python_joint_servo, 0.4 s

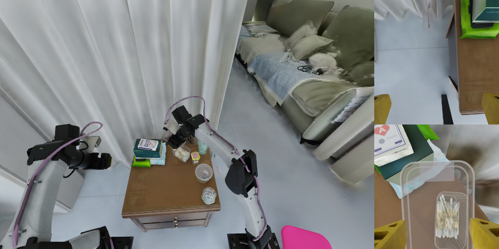R joints 37 126 126 -59 -7 -20, 425 28 186, 34 40 -85, 84 -54 8, 57. L joints 13 71 78 -73 6 12, 262 352 239, 42 0 -91, 0 -100 0, 85. Camera -89 -11 822, 70 -3 -71, -2 -100 2
right.servo_j([0.641, 2.201, 2.204, -1.035, -0.115, -0.351])
right.gripper.move(0.057)
left.servo_j([0.230, 1.237, 1.361, -1.275, 0.097, 0.206])
left.gripper.move(0.085)

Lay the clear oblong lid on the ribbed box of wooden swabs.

right.servo_j([0.573, 2.386, 2.291, -1.149, -0.103, -0.315])
right.gripper.move(0.046)
